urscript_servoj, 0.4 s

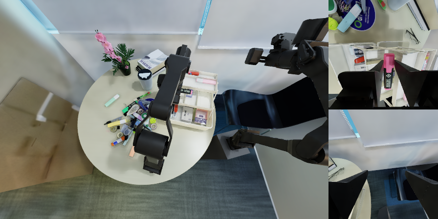R joints -22 70 74 -44 -1 1, 328 -360 285, 71 -27 -64, -38 -93 -2, 86. L joints -31 98 88 -62 -1 -95, 333 39 165, 28 -13 -95, 86 -41 30, 21. Camera 12 182 652, 41 -10 -91, -23 -97 1
servoj([-0.3818, 1.2226, 1.2967, -0.7760, -0.0106, 0.0190]) # right
rq_move(0) # right
servoj([-0.5353, 1.7187, 1.5371, -1.0791, -0.0246, -1.6508]) # left
rq_move(194) # left

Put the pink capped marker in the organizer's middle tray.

servoj([-0.5538, 1.7276, 1.4698, -0.9994, -0.0266, -1.6659]) # left
rq_move(225) # left
